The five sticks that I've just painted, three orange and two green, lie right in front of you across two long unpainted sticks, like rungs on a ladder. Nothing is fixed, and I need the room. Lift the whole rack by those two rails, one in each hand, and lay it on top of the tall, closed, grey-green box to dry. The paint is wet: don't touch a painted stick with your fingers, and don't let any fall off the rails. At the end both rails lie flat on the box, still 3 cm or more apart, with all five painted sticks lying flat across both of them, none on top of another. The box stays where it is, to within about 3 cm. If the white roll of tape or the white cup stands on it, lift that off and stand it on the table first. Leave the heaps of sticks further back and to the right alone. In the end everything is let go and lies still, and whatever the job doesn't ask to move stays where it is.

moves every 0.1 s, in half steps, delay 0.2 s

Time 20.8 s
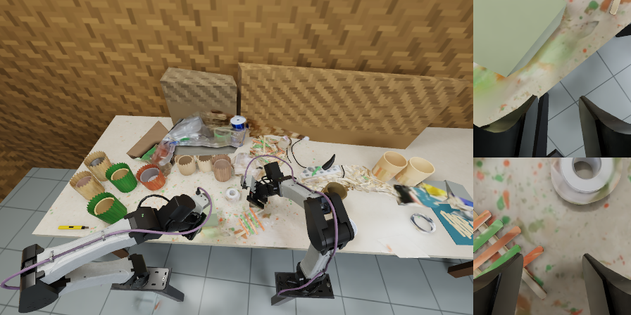C551 R521716360429569513514496599058 L469693319545577546574498432041

R516500461490460501500 L585528510513510485500
R518500459490460501495 L589528515511512485500
R518498457490460501495 L591526523513512485500
R518498459488460501500 L591524525513514485500
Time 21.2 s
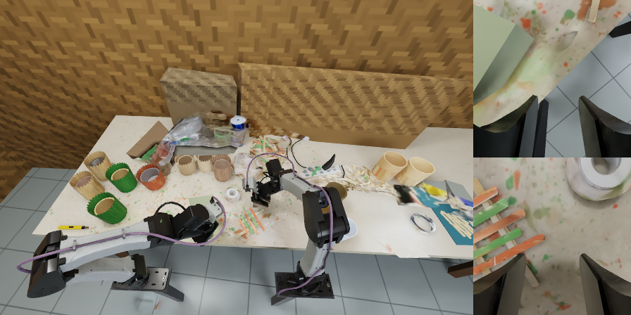C551 R524717360431572498493495600051 L481702317550575543567498425041

R518498457488460501494 L591526523513516485500
R520498457486462501494 L593524523513518485500
R522496453486464501500 L591522521511520485500
R518496457486474501500 L575506516511518485500
